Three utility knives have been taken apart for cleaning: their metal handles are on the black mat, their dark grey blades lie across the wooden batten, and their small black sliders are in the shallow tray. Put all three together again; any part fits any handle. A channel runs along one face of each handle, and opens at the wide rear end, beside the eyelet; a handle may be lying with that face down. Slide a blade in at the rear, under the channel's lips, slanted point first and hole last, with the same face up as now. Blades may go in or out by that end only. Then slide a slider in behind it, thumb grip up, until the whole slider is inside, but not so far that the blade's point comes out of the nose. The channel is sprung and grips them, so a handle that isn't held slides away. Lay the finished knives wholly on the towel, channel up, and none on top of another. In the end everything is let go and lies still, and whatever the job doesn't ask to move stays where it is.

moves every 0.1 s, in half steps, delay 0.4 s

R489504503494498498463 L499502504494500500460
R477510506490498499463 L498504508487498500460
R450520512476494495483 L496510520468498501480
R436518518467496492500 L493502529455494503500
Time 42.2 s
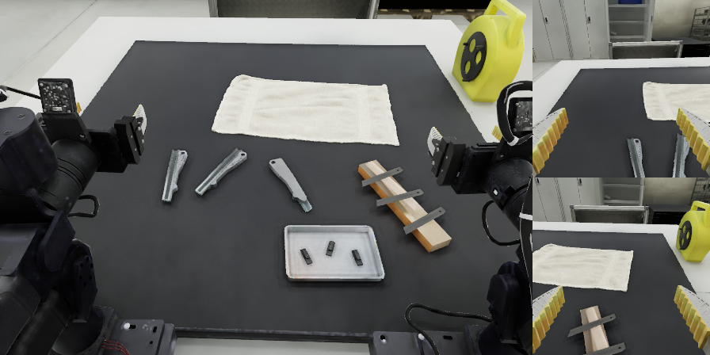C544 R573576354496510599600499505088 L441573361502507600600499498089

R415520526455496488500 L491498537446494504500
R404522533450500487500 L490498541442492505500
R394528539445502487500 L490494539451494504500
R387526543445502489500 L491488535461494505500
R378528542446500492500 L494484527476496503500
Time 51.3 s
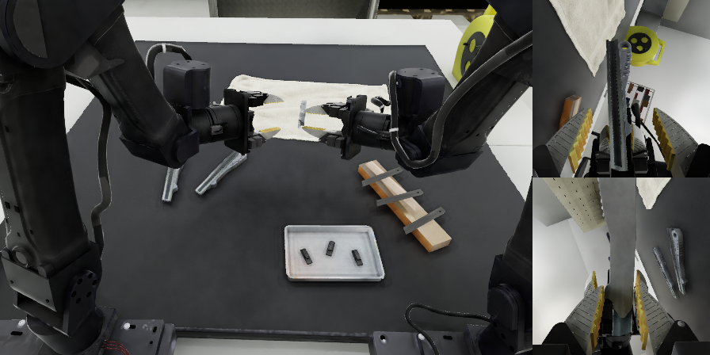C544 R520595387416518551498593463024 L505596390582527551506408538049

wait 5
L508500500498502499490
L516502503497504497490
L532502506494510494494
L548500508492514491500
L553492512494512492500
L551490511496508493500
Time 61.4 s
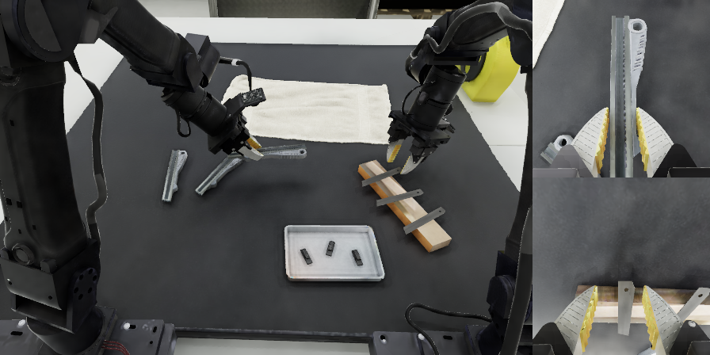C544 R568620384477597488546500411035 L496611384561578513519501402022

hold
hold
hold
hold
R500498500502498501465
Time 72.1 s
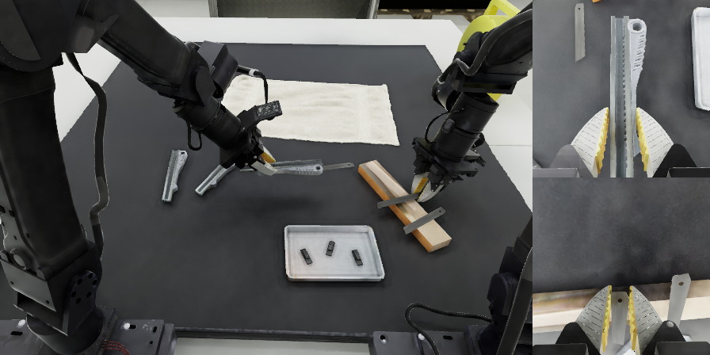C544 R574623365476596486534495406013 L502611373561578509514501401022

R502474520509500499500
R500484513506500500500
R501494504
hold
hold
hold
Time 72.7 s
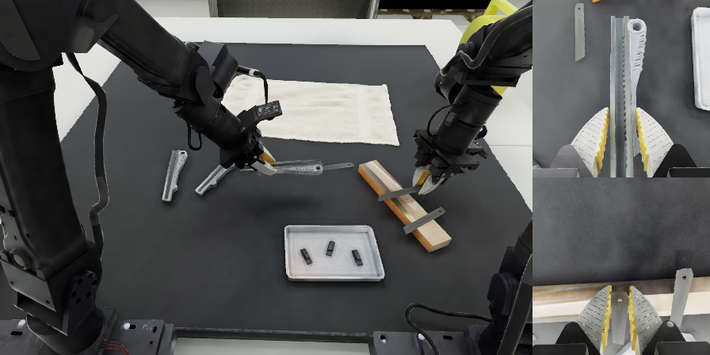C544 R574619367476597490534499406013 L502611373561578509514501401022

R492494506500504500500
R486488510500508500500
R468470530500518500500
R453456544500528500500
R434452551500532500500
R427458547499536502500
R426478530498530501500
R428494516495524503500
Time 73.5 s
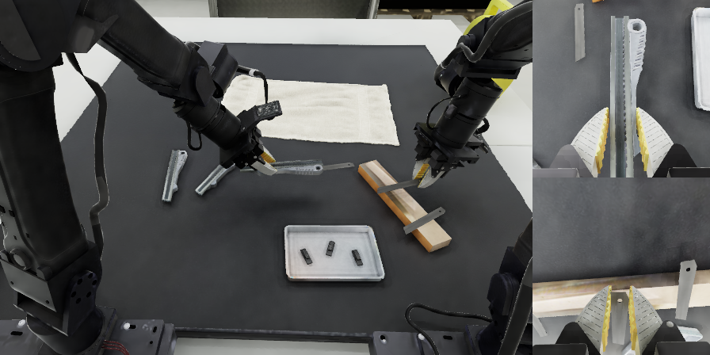C544 R573616370476597492529500404013 L502611373561578509514501401022

R443506503493518502500
R458510502496512501500
R474512503496508501500
R483512501498506501500
R487512500
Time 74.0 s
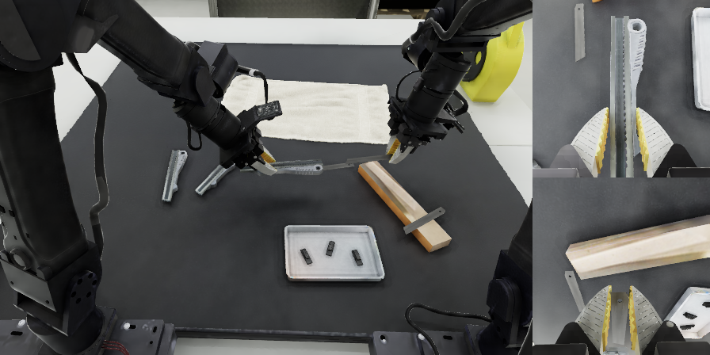C544 R560609376476597497515501401012 L502611373561578509514501401022

R489512501
R489512496
R489512496
R490512497
R495512494
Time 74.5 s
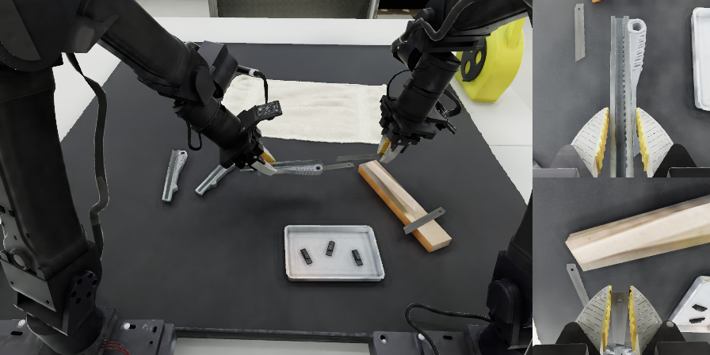C544 R557609377475597498511500401012 L502611373561578509514501401022

R499512496
R500512494
R500510494
R499506496
R501506496
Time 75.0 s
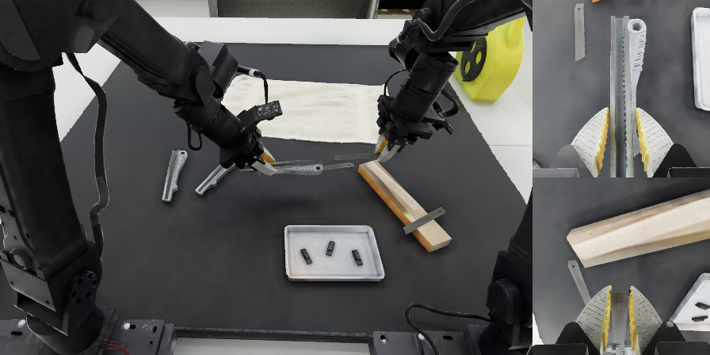C544 R556609377475597498511501401012 L502611373561578509514501401022

R501504496
R501502496
hold
hold
hold
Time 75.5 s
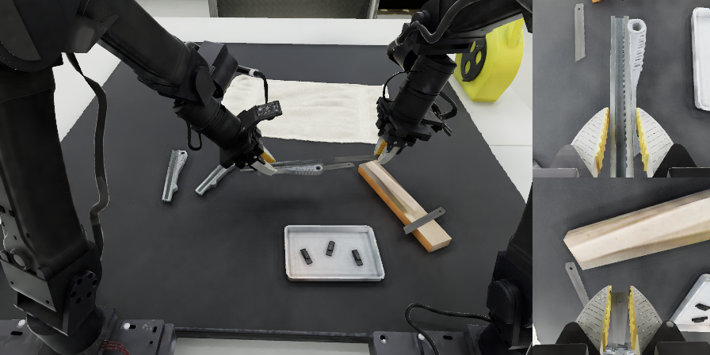C544 R555610377475597497511500401012 L502611373561578509514501401022

hold
R494500498
R486498498
R482498499
R481498500
R489498501
R495498503
R499496502
R499496502
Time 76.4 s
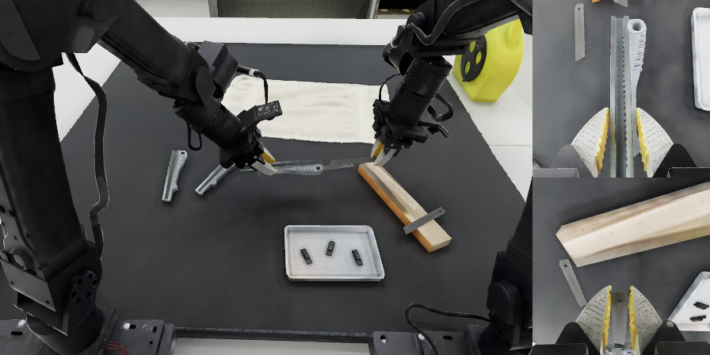C544 R554611376475597496511499401012 L502611373561578509514501401021

R499496504
R499496502
R499496504
R499496502
R499496502
R499496502
R499496502
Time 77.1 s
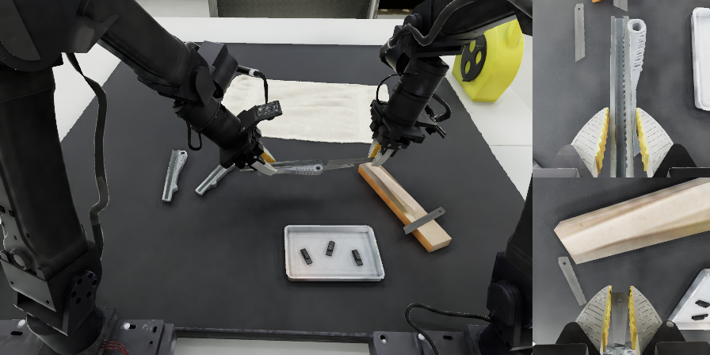C544 R553611376475597496511498401012 L502611373561578509514501401021

R499496502
hold
R499496502
R499496502
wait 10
R498496501
R498498501
R496498501
R496498501
hold
hold
hold
hold
hold
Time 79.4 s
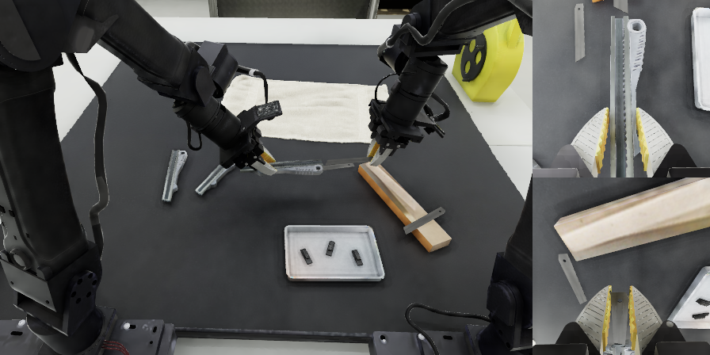C544 R552610376475597496511499401012 L502611373561578509514501401021

hold
R501498504
R501498504
R501498504
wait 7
R502504499
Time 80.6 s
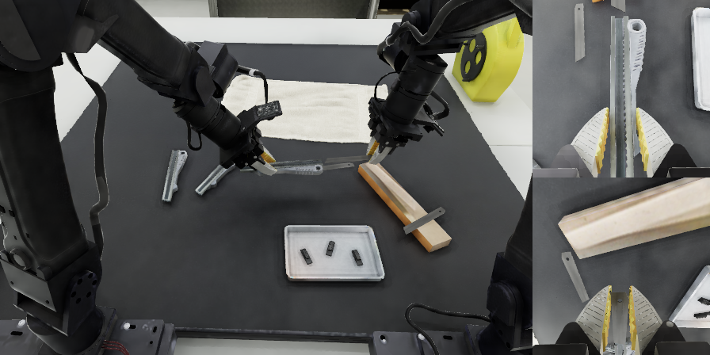C544 R552610376475597497511500401012 L502611373561578509514501401021

R502504499
R502506499
R502506499
R502506499
R503506497
R501506496
R501506496
R501506496
R501506496
R501506496
R501504496
R501504496
R499504496
R501504496
R501504496
R501504496
R499504496
R501504498
hold
hold
hold
hold
R502502501
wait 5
R496500501
R491500501
R485500500
R483500501
R481498500
R481498500
R479498502
R480498502
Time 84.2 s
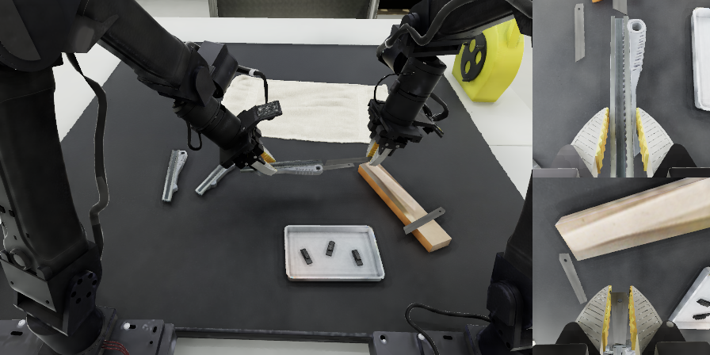C544 R551611376475597496511499401012 L502611373561578509514501401021

R479498500
R479498500
R479498500
R479498500
R477498499502502501500
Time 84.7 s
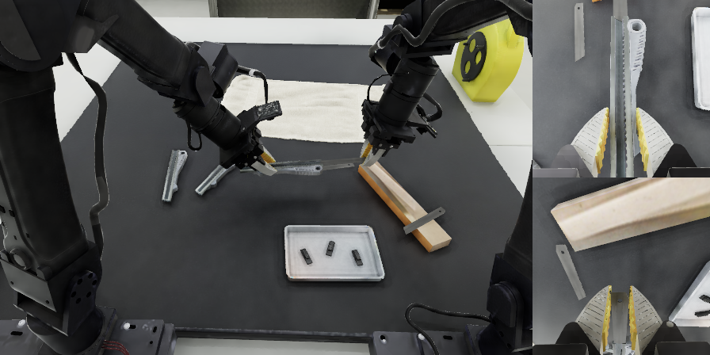C544 R549611376475597496512499401012 L502611373561578509514501401021

R479498500
R479498500
R480498498
R482498499
R480498498
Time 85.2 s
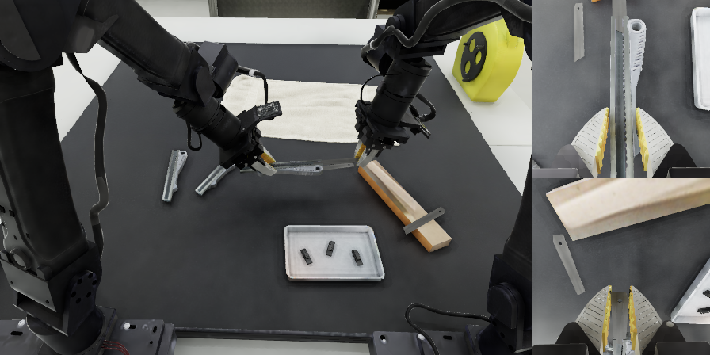C544 R545611376475597496512499401012 L502611373561578509514501401021

R479498500502504501500
R481498500
R482498499
R484498497
R486498498
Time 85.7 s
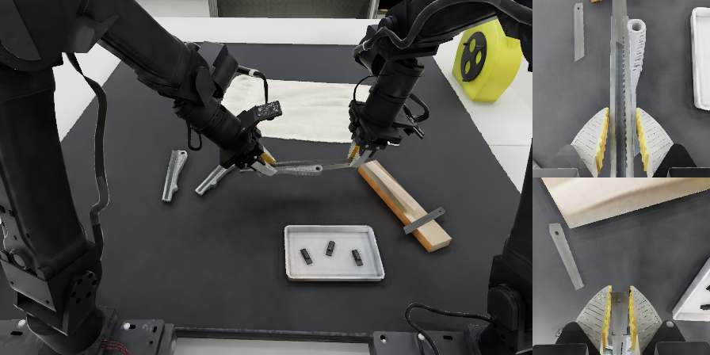C544 R542611375474597497512500401012 L502611373561578509514501401021

R490498499
R494498500
R494498500
R496498499
hold
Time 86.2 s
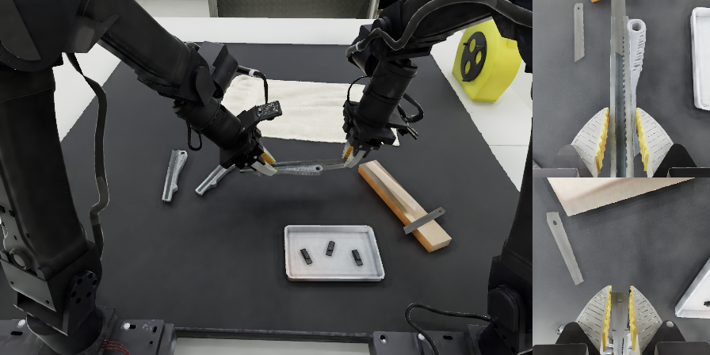C544 R540611375474597497511500401012 L502611373561578509514501401021

hold
hold
R500498500502500501518
R500498500502500501518
R500496500500500500511
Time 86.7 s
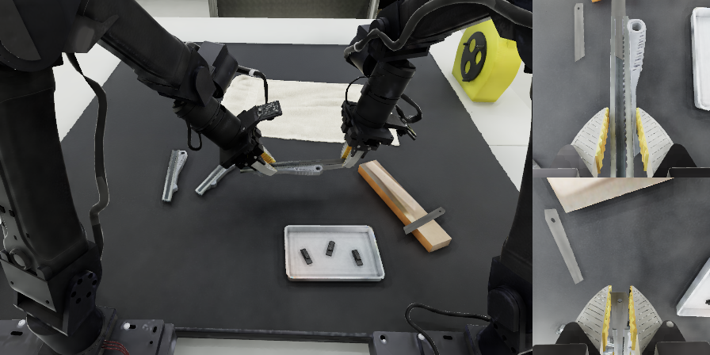C544 R539611375474597497510500401012 L502611373561578509514501401021

R499494502
R499494502
R499494504
R505494504
R511496505
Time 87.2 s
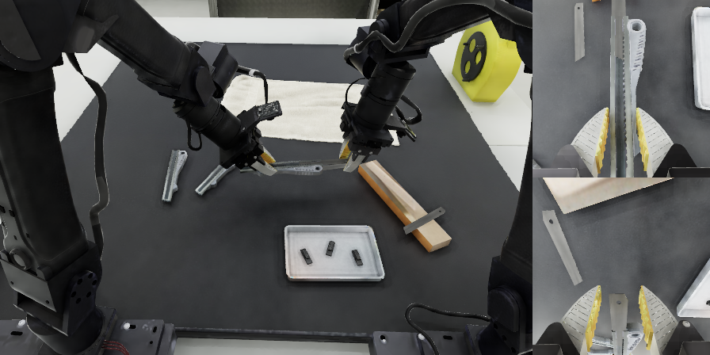C544 R539611375474597497510500400029 L502611373561578509514501401021

R533498516501496498500
R551500524499494496500
R547502539501494496500
R529512549501494496500
R515518534499494498500
R511516520
R499510510
R487508509
R474510504
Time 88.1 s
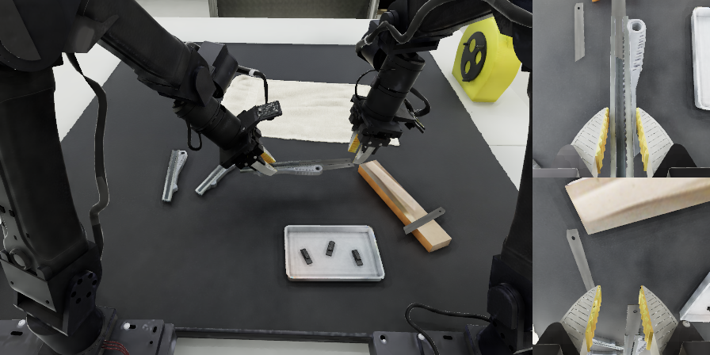C544 R544610379475597497511500401029 L502611373561578509514501401021

R464512502
R460512500
R460512502
R461510505
R458510506
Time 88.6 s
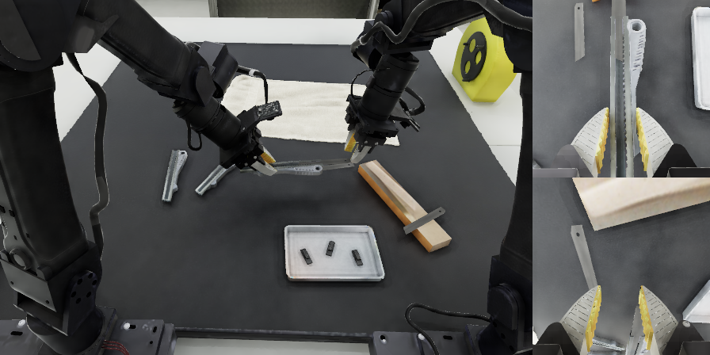C544 R542611380475597497513500401029 L502611373561578509514501401021

R458510506
R458512508
R462512507
R467512507
R477510508
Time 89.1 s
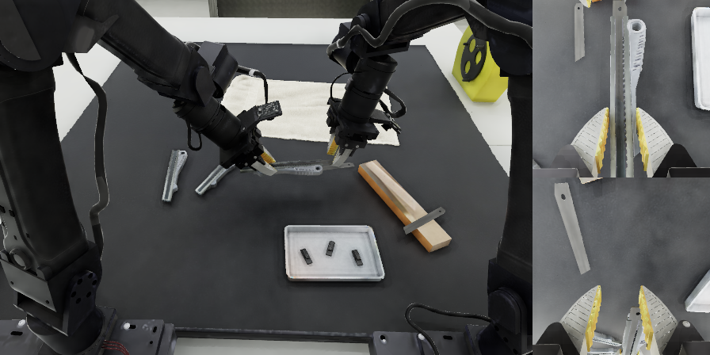C544 R533611378476597495514499401029 L502611373561578509514501401021

R479508508
R479508506
R479506506
R481506507
R483504507
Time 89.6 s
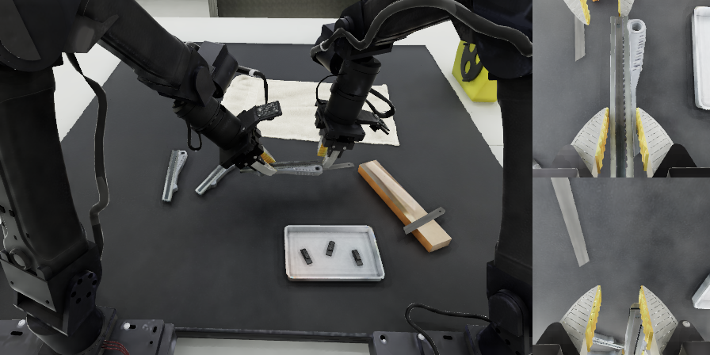C544 R529612378479598496512499401029 L502611373561579509514501401021

R504498507
R525488508
R546480479499498502500
R561472450501498496500
R555472410506482487500
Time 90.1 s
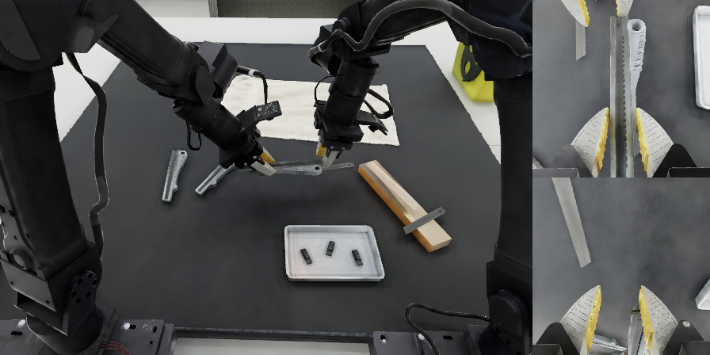C544 R529612379479598496512499401029 L502611373561579510514501401021

R537472392512466483500
R521488398514440481500
R505502414515420479500
R503510428517408480500 L499502502502496501490
R505510430517402480500 L499502502502492501490
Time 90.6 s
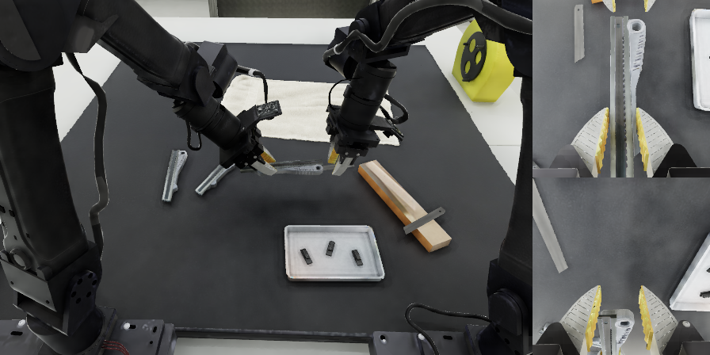C544 R534610369479598494516497401029 L503611373562578509514500401021

R506506433516402482500 L497504497499480502490
R504504439518404482500 L494508492496468505490
R508510452515418484500 L491508487494460506490
R512516462515432486500 L490506493494456506490
R518522481510456488500 L485510493494458506490
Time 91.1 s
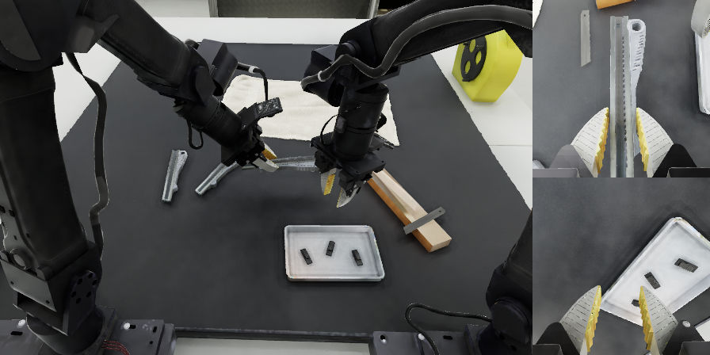C544 R530610351491599493562500422029 L503610375563577512515503401021

R524522491507474490500 L485512495494464506490
R525514499507486492500 L483512495494474506490
R526508497505492491500 L485510495496482505490
R524506497504494493500 L487506496499490504490
R523504499504496493500 L489504495501494504490
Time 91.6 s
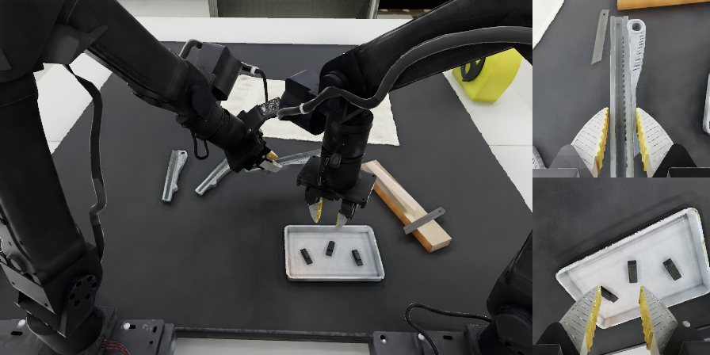C544 R526613343497600497590501456029 L504610374559577524534503406021

R523502499502496492500 L492504493501496504490
R521502500504496493500 L492504493501496504490
R518500501504498495500 L494504494
R515498500 L495504496
R508496502
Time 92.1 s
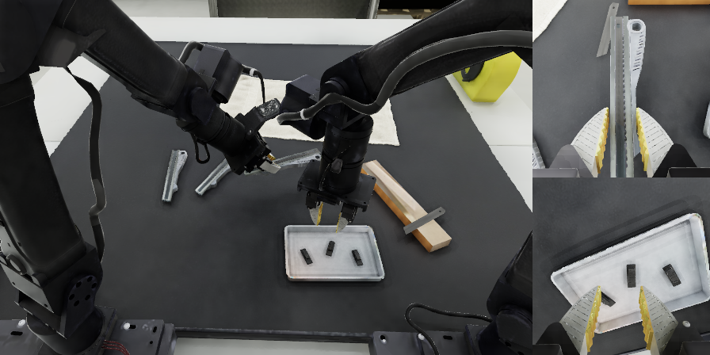C544 R527614343498600498592501460029 L503610374557578527541502409021

hold
hold
hold
hold
R500506500498500499488
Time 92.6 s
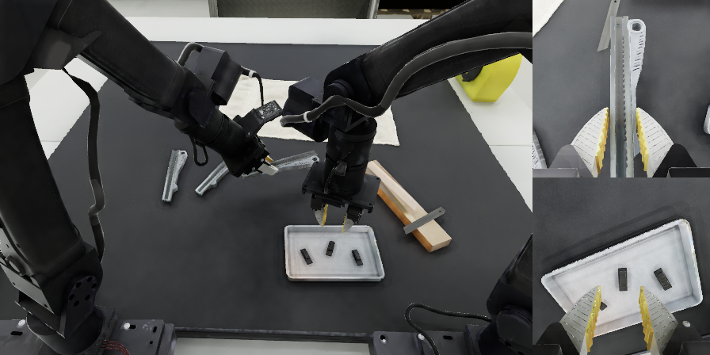C544 R529614343500600500592500462029 L502611373555579528543503410021

R502512501500498500488
R502518501498496499494
R504522501
R503522503498496499500
R506526502
R506530500497496497500
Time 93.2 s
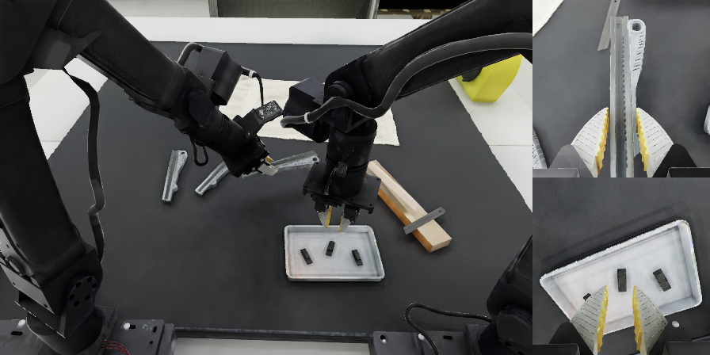C544 R529615343501600500593499462018 L502611373555579528543503410021

R506532500495496496500
R509532499495496496500
R506532500495496496500
R507532498
R505530497
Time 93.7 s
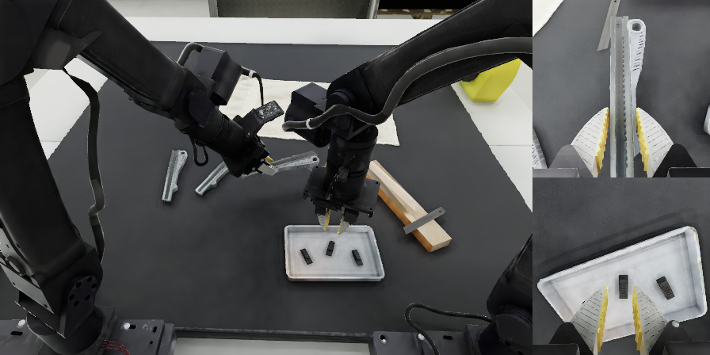C544 R529617343499600501594501465018 L502611373555579528543503410021

R505528497
R504526499
R505524497
R505524497
R505522497
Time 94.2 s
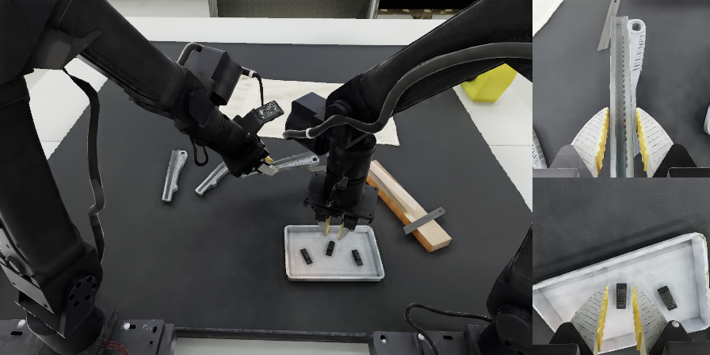C544 R529621343500600501594501467018 L502611373555579528543503410021

R505522497
R505522497
R505522497
R505518497
R505516497
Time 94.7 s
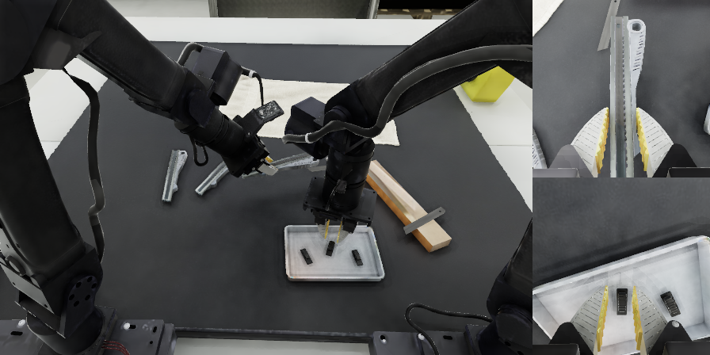C544 R529623344500600501595501467018 L502611373555579528543503410021

R504516499
R504516499
R504512499
R500504500
R500504500
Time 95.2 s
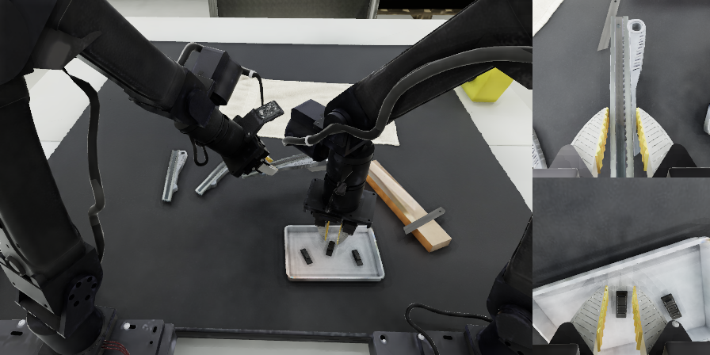C544 R529624343500600501595500467018 L502611373555579528543503410021

R500500500
hold
R500498500
hold
R498496499
R499496498
R496496499500502500500
R496494499
R497494497
R496494499
R496494499
R496494501
R496494501
R496494501
R498494501
R495494503
R494494505
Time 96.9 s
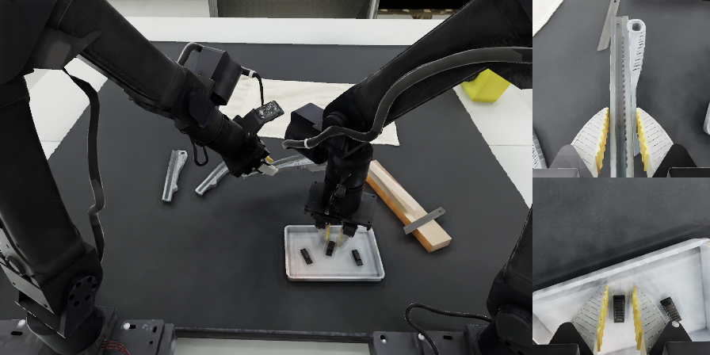C544 R530625343501600500594499467018 L502611373555579528543503410021

R494496505
R494496505
R497496503
R497496503
R498496501
R498498501
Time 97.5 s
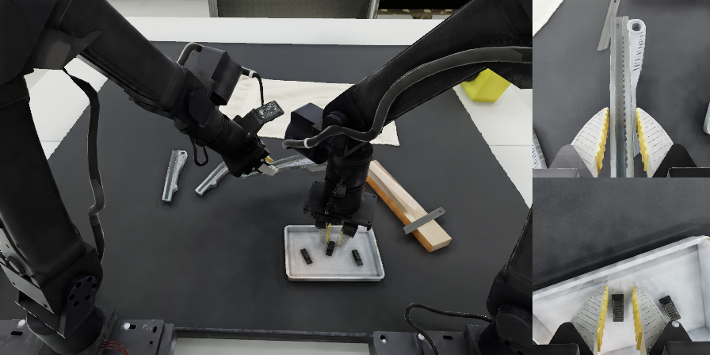C544 R530625343501600499594499466018 L502611373555579528543503410021

hold
R498498499
R496498499
R497498497
R497498495
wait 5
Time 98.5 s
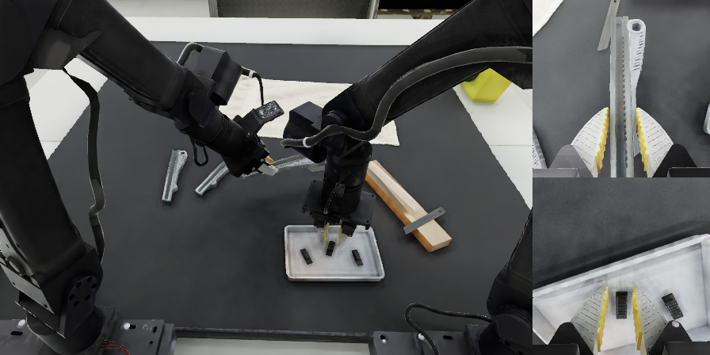C544 R529624343501600500594500466018 L502611373555579528543503410021

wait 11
R502502499
R503504497
R505504497
R502504499
hold
hold
hold
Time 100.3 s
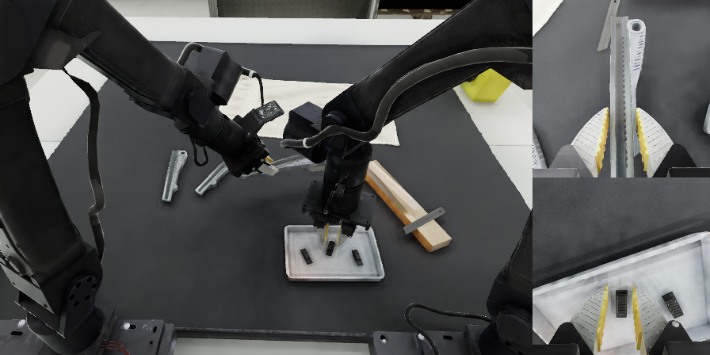C544 R529624343501600500594499466018 L502611373555579528543503410021

R502500501500502500482
R502500501500502500482
R502500501500500500495
R502502501500500500495
R502502501500500500495
hold
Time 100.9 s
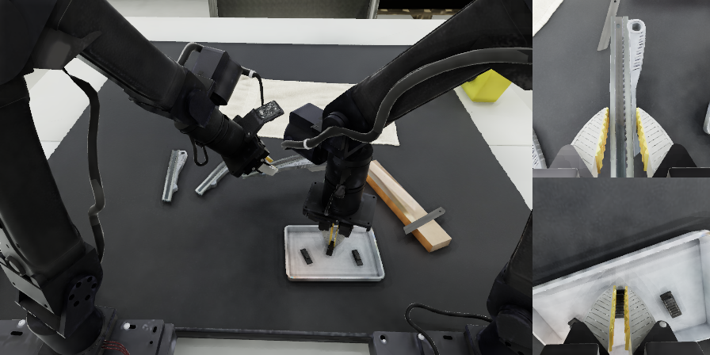C544 R530624342501600500594499466005 L502611373555579528543503410021

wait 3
R500494500
R500486500
R499480502
R497474503
R493478508
R490482512
R488486511
R488486513
R488486513
R488488511
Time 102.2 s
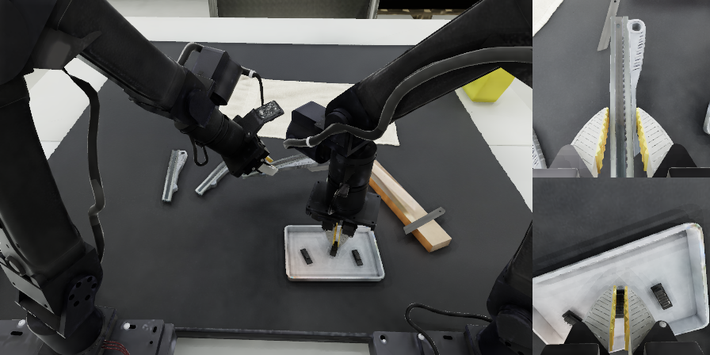C544 R531623341502600498594498466005 L502611373555579528543503410021

R493492508
R497496503
hold
hold
hold
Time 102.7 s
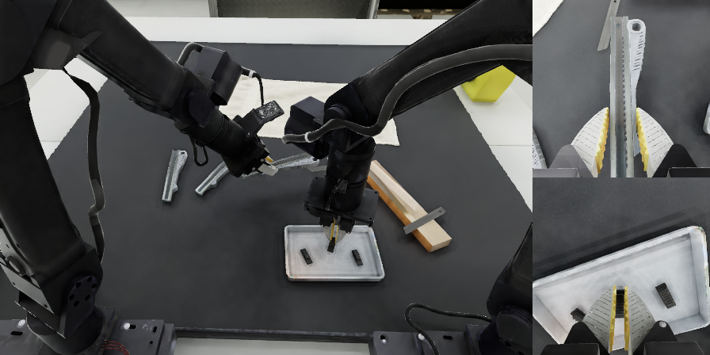C544 R530621342501600500594499466005 L502611373555579528543503410021

R499490502
R501478502
R503464524502510501495
R507454544501520502495
R517460581503538503495
R526468606504552501495
R532480621500560500495
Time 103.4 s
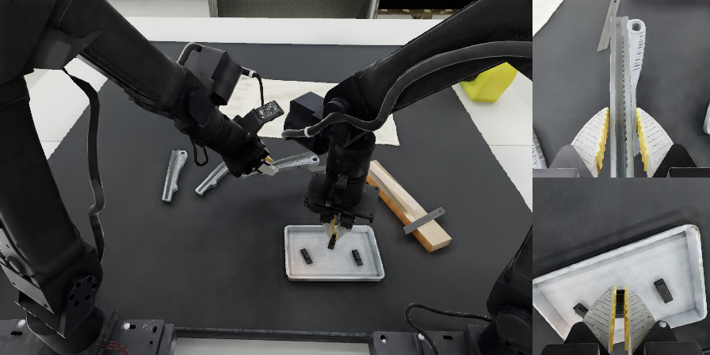C544 R530620342501600499594499466005 L502611373555579528543503410021

R537494620495564496495
R537496618495566496495
R535496617497566497495
R530500606499562498495
R528504594497556497495
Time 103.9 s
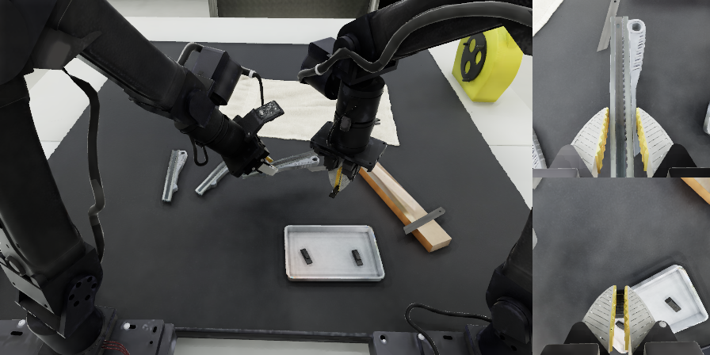C544 R534608362499600503581503442005 L502611373555579528543503410021

R503518559495546496495
R481530536497536497495
R477538508495524496495
R477536493493516496495
R486532491493510496495
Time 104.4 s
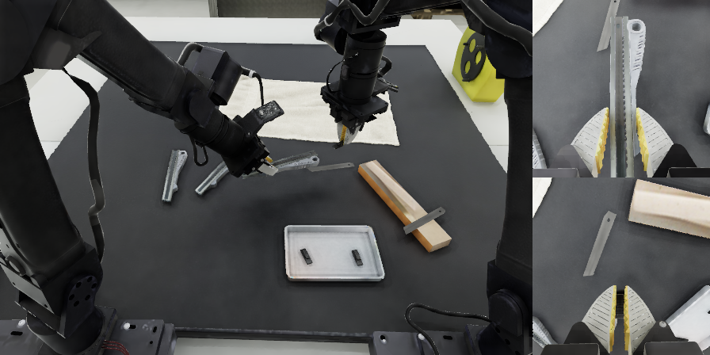C544 R539603383499600504556503417005 L502611373555579528543503410021

R493530496495506496495
R499528498495504496495
R499530496493504496495
R499530496493504496495
R499530496493502496495
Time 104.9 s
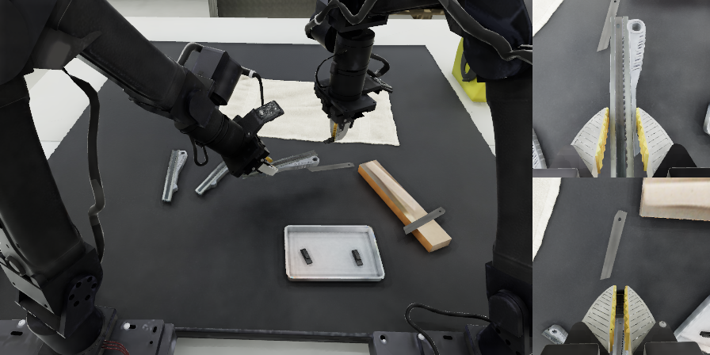C544 R536604387499600504543504410005 L502611373555579528543503410021

R499524496495502496495
R499512498
R501504498
hold
hold
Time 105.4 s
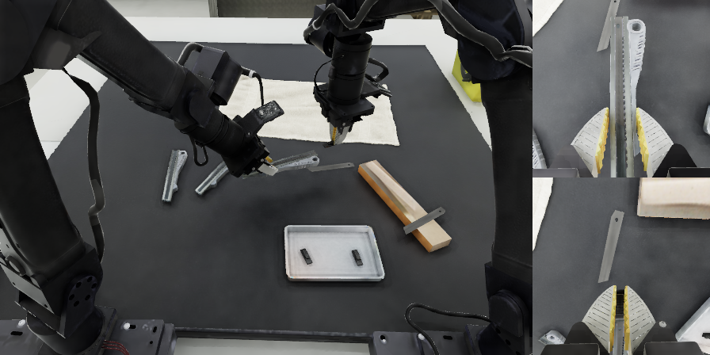C544 R536606386500600502542501409005 L502611373555579528543503410021

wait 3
R494504498
R490506497
R487508496
R487506496
R490504497
R496502499
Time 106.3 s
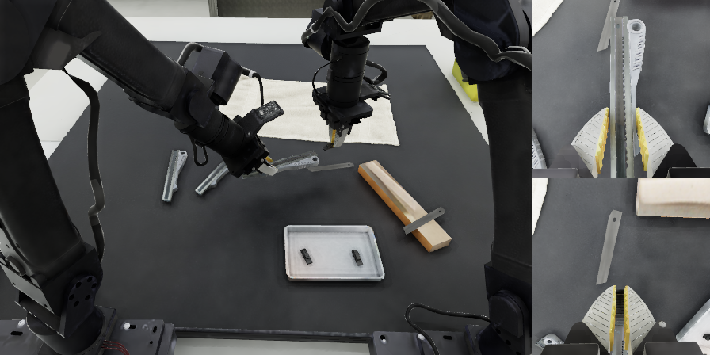C544 R535607386501600501541500409005 L502611373555579528543503410021

hold
hold
hold
hold
R496500499
